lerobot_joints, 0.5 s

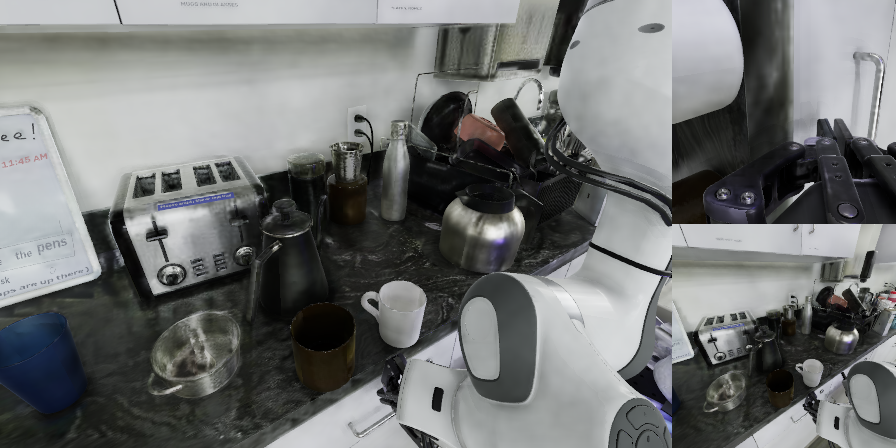R joints 46 27 23 -138 -98 131 64, 276 412 -57, 70 0 -72, -72 2 -70, 7. Camera 45 633 434, 75 -44 -49, -52 -85 -3
{"j1.pos": 46.0, "j2.pos": 26.9, "j3.pos": 22.8, "j4.pos": -138.4, "j5.pos": -98.0, "j6.pos": 131.1, "j7.pos": 64.1, "grip.pos": 8}

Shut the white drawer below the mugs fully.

{"j1.pos": 45.2, "j2.pos": 10.8, "j3.pos": 30.0, "j4.pos": -146.7, "j5.pos": -77.9, "j6.pos": 137.6, "j7.pos": 51.4, "grip.pos": 99}
